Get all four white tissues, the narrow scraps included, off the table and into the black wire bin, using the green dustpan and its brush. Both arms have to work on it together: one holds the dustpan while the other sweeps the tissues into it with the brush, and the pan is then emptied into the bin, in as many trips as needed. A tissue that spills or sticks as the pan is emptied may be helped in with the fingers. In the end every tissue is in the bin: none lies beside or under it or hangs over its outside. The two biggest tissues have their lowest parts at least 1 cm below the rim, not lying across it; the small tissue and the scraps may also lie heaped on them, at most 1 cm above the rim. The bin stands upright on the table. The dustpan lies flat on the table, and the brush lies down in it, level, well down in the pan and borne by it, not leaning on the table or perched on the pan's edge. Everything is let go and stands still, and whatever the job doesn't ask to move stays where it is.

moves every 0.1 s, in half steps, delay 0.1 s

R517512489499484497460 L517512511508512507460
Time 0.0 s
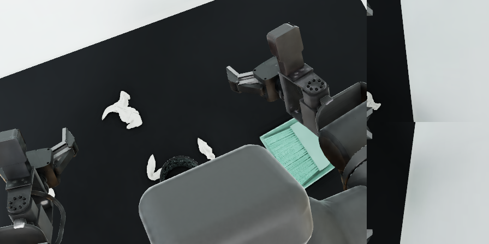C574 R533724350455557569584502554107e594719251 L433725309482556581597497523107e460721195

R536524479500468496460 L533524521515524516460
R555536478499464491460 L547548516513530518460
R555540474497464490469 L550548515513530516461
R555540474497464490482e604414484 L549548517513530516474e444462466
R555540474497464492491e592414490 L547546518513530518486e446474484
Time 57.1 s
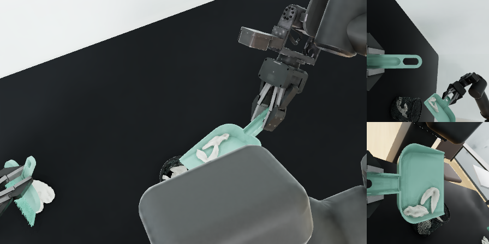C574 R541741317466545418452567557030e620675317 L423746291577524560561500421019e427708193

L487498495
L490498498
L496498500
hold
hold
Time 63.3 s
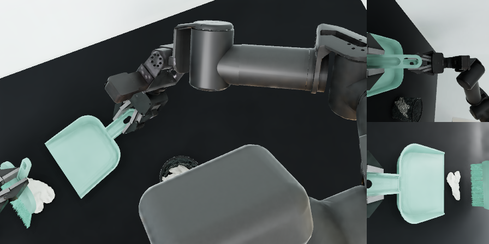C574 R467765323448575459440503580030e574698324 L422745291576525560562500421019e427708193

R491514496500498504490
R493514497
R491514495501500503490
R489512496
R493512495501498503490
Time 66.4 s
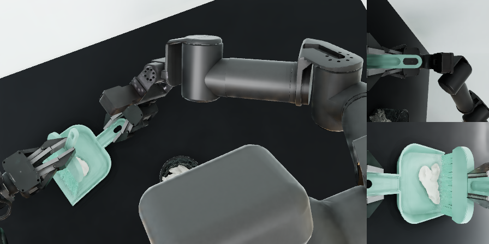C574 R461775321444571458439499579030e568703320 L443748307578517561561500421019e434716200

R504496506495500507490 L482488485
R505494504495500509490 L482488485
R506496507493502506490 L482490485
R504496506494502504490 L488492487
R502496505496500505490 L491494490
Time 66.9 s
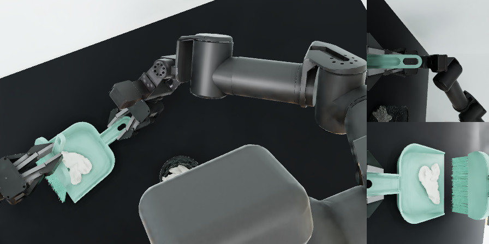C574 R463775322440566455439500579030e570704319 L438744303578518561561501421019e432714197

R503496503496500505490 L491494490
R501496503496500505490 L491496490
R501494503 L493496491
R500494504496500505490 L493496491
R499494502 L494496493
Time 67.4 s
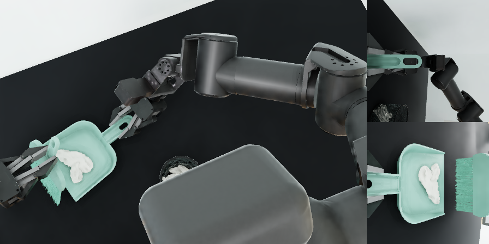C574 R464774323438563453439499579030e570704319 L435743301578518561561501421019e431713196

L497500497
R496494499
R496494500
R496494500
R497496501
hold
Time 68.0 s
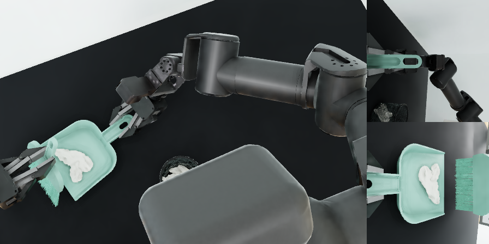C574 R464774323438562452439500579030e571704319 L435743301578518560561500421019e431712196

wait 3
R524480498495500496490
R548462497490500492490 L502500501
R558456500490500492490
R556456498490498492490 L512500507499504504490
R559456497489498489490 L521500512498506506490
R556454498488498491490 L522496515498506506490
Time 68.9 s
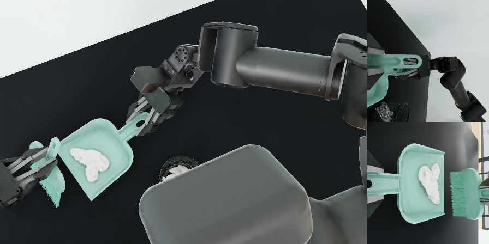C574 R477764322443562445439513578030e583699321 L437743302579520559560500420019e430712197

R555454497490498492490 L530498522495510509490
R556456498491500490490 L542498529493514512490
R556456498489500489490 L546496530495516513490
R558458499488500491490 L539496526496514509490
R560458499488498491490 L532496523495510507490
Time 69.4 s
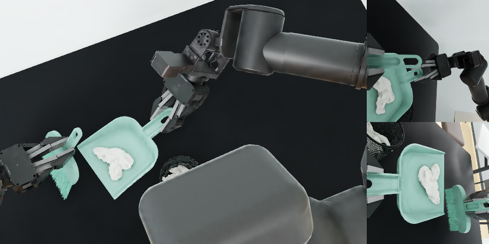C574 R490754321448560439440525576030e594693323 L445744307582529550552500414019e428712200

R558460499489498489490 L527498519495510507490
R561466497489500489490e541480492 L517496513498506506490
R566472495489500489490e543482488 L508496507
R564478494487500489490 L505498504501502503490
R566484495485498488490 L503498503
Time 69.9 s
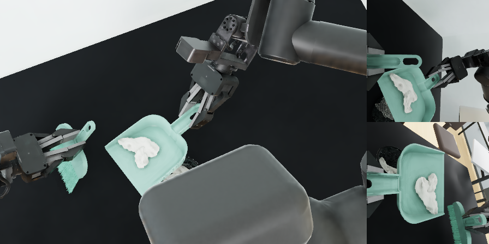C574 R506745320454557432442539572030e604687322 L450744310583534544547499412019e426712204

R570490495485498488490
R570492497487500489490
R573494493485500488490
R574496492484500485490
R567498491486500486490
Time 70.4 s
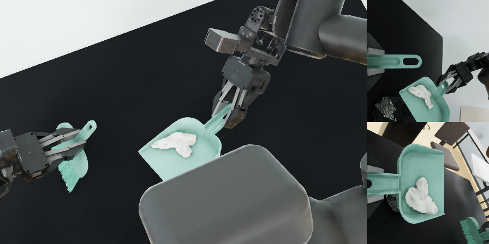C574 R523742319460552424446553565030e612682320 L450744310583534544547500412019e426712204

R543500493492500493490
R536500495492500493490
R537498493492498493490
R536500496492500493490
R529502496493500495490
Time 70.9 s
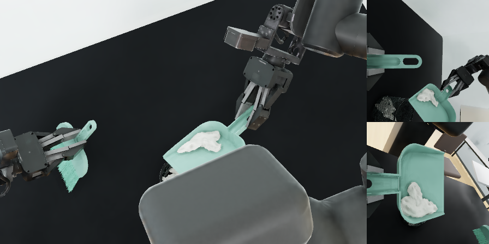C574 R535741318464548420450562560030e617678318 L450743310583534544547500412019e426712204

R525502497495500496490
R521502495
R517502496497500497490
R515502495495500496490
R515502495
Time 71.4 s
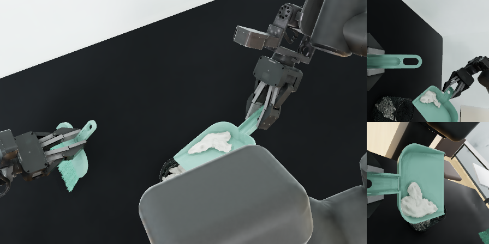C574 R539741318465547419451565558030e619677317 L450743310583534544547500412019e426712204

R516502497497500497490
R514500497
R510502497
R505504498
R503504497
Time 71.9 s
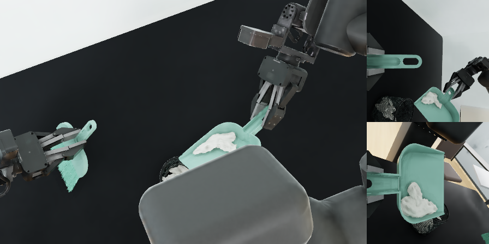C574 R541740318466546418452566557030e620676316 L450743310583534544547500412019e426712204

R503502497
R503502497
R503502497
R501502496
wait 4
R496490500507500488490
R490478498516502476490
R483464500519500477490
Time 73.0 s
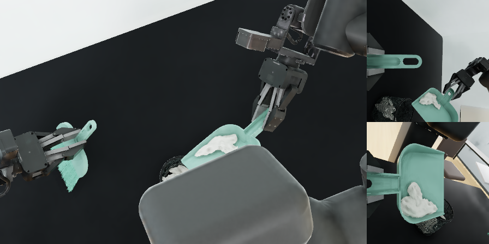C574 R541740317469550419457568559030e620675317 L450743310583534544547500412019e426712204

R485460499518498481490
R485462499515498482490
R484462496515498482490
R482466495516498485490
R482466495516498487490
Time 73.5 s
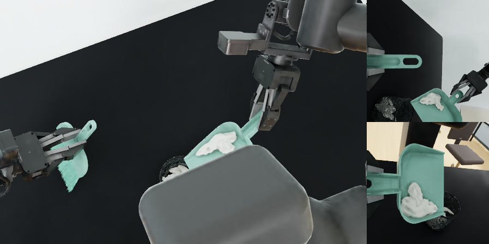C574 R539732315480565427471567568030e617671321 L450743310583534544547500412019e426712204

R484470496513498488490
R484472496513498488490
R484474496511500487490
R482476495511498489490
R483478494511498489490
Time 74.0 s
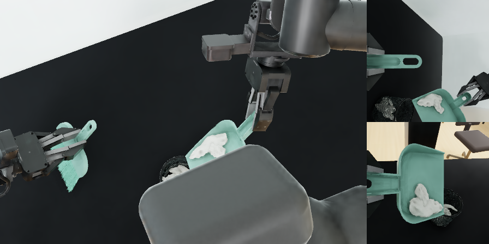C574 R536726314490575434479563575030e611670326 L450743310583534544547500412019e426712204

R485480494511498489490
R491488496507498494490
R494494500
hold
hold
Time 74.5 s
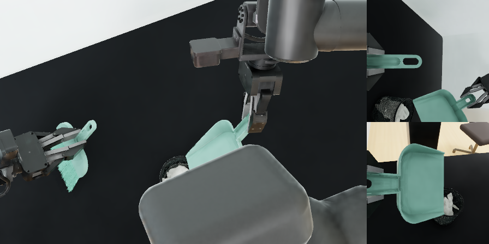C574 R534723312495578438482561578030e606669329 L450743310583534544547500412019e426712204

hold
hold
hold
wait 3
R486518520506500513490
R471536542513500527490
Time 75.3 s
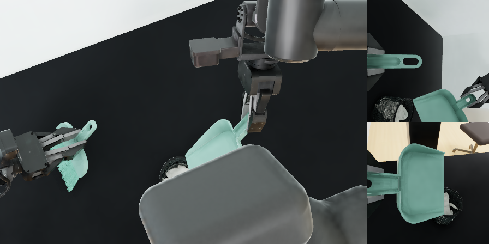C574 R532724314493580440479557579030e607670329 L450743310583534544547500412019e426712204

R482528530508502518490
R483528528506500517490
R471538542512498526490
R482530530507502515490
R483530528507502515490 L504502501
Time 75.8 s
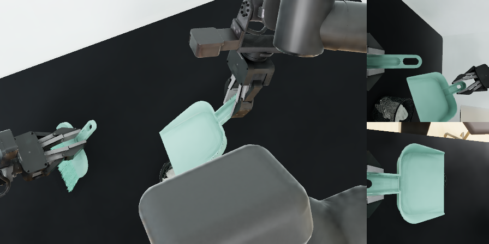C574 R526731323478582447469545584030e610673325 L450743310583534544547500412019e426712204

R472536541512498526490 L506502502499500502490
R484530530506500517490 L506502502
R485532528506502517490 L518506509496500505490
R471538542512500526490 L532512518494500511490
R485532528507500515490 L527506513495502507490
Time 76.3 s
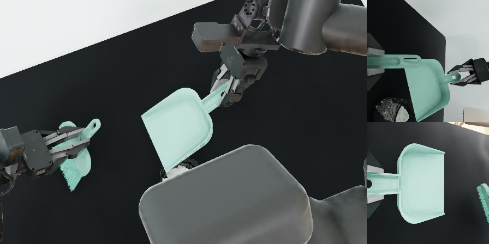C574 R519738331463581455461530587030e613677322 L453745312582538544547500412019e426713205

R486536525507500515490 L537508516495500509490
R475546533512498524490 L550518525492500516490
R487540523507500515490 L544508519494502511490
R491548512504502512490 L542506520494502511490
R484562513506500517490 L546516526492500514490
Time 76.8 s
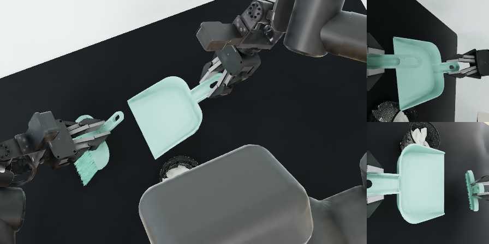C574 R514747339450577461456516588030e613682319 L462748317577549541547500412019e426714209

R491562507503500514490 L549510523496502511490
R494564504504500512490 L547510522493502512490
R492568505506500513490 L546512524492500514490
R494570500505500510490 L549508523495502513490
R499542497 L530504511498502506490
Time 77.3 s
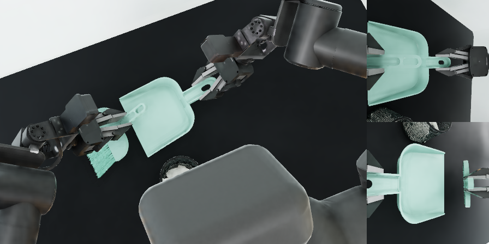C574 R510763342439572466454502589030e610689316 L473753323569563537547500412019e428716217

R501534498499500502490 L525504512496500505490
R499534502500500504490 L527508514495500507490
R501538498500500504490 L532504517497502507490
R501532498 L525504514496500505490
R501526498499500502490 L520502510497500503490
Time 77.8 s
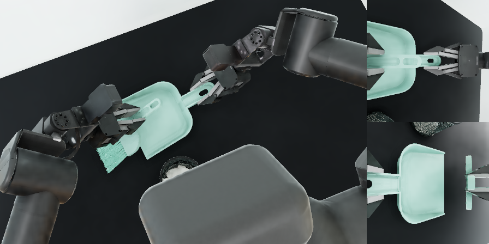C574 R509770342437570467454500589030e607693315 L479754326566567535547500412019e430717223

R501520496 L515502506
R503518497 L511502504499500504490
R501516496 L509504504
R503516497 L511500506
R503518497 L509502505499500502490
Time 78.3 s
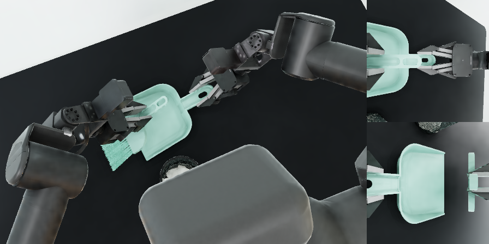C574 R509774342436570467454500589030e605695315 L481755327564569534547500412019e431718226

R503518499 L507504505
R501512496 L506502502
R503506497
R503504497
R503504497
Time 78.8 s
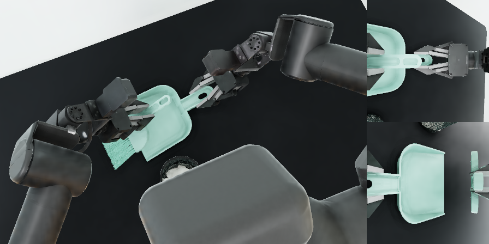C574 R509776342436570467454500589030e604696315 L483755328563570534547500411019e431718227

R503504497
R503504497
R503504497
R503502499
R503502499
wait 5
R503502499502500501525 L507506503497500503490
R503500499502500501525 L514510508496500505490
R507488503500500500522 L535518520495502509490
R508474512501500503507 L550528527492500514490
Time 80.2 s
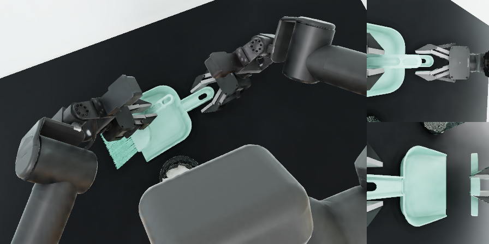C574 R511776341437570466454501589053e606695314 L485758330560574532547499412019e434718231

R510476514 L545520521494502511490
R513464516 L543522521494502511490
R517454517 L540530524492500514490
R519454522 L547526522494502511490
R508468514 L527514514497502507490
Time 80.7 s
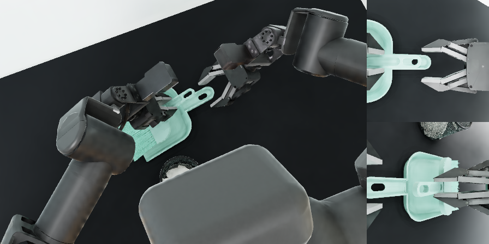C574 R516770344437570467454500589054e610692314 L495764335552581527547499412019e440719242

R507470511 L517516511497502507490
R507468511 L515518510495500507490
R508468514 L517518506496500505490
R502472511 L512514507499500504490e501492520
R499480508 L507510503e494492517
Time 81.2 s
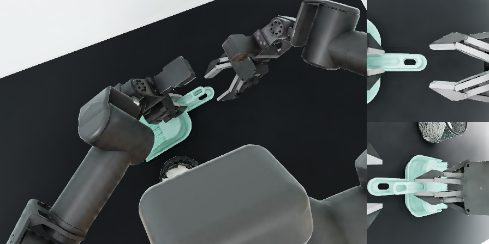C574 R519764345437570467454500589054e613688315 L500768338548584525547499412019e444718249

R497486507 L501508503499502504490
R498490506 L500512500
R496488505 L504512501497500503490
R496488505 L506510502
R496488505 L506510502
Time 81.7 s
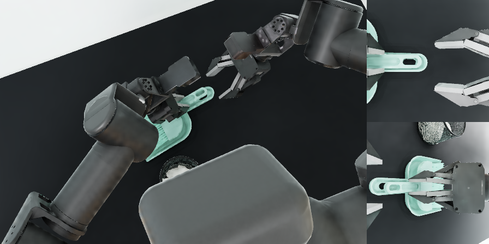C574 R519763346437570467454500589054e614687315 L501771338546586523547499412019e444717251

R495490507 L502510501
R493490506 L503506499e493494506
R493492506 Le493494508
R494492504
R497494503
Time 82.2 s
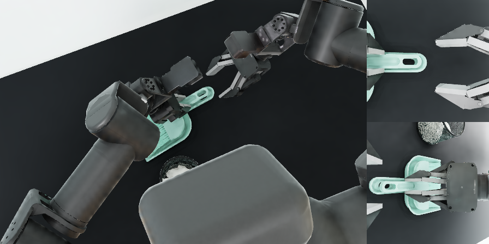C574 R519763346437570467454500589054e614687315 L502772339546586523547499412019e444717252

R497496503
hold
hold
hold
hold
L500498500499500502521
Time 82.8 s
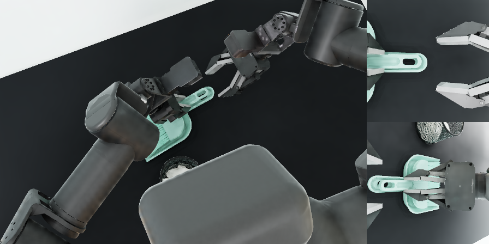C574 R519762347436570467454499589054e614687315 L502772339546586523547499412019e444717252

L500498500499500502521
L497490501502500501518
L493486497500500500505
L480466490
L469448486
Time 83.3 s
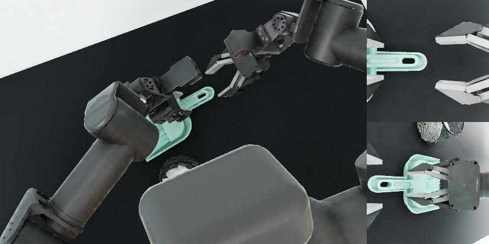C574 R519762347436570467454499589054e614687315 L501770338545586523546499411038e442716252

L459424484
L451412482e440472501
L469442492e460478504
L489478502
hold
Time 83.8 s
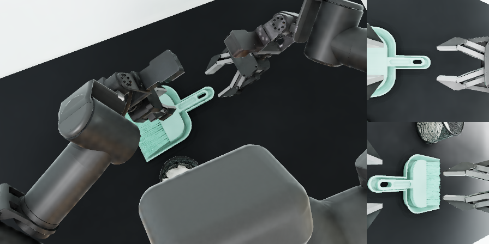C574 R519762347436570467454499589054e614687315 L493755334545586523547499412039e433712252

hold
hold
hold
hold
hold
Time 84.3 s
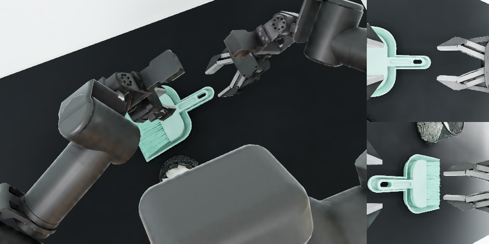C574 R519762347436570467454499589054e614687315 L493755334545586523547499412039e432712252

hold
hold
hold
hold
hold
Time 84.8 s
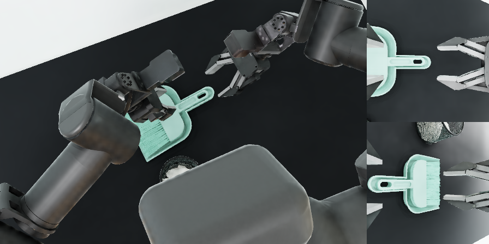C574 R519762347436570467454499589054e614687315 L493755334545586523547499412039e432712252

hold
hold
hold
hold
hold
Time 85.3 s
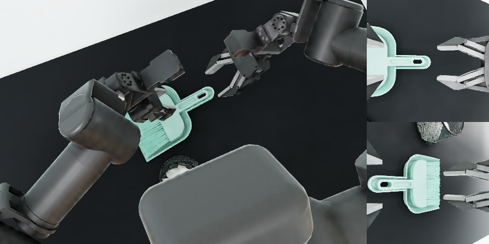C574 R519762347436570467454499589054e614687315 L493755334545586523547499412039e432712252

done
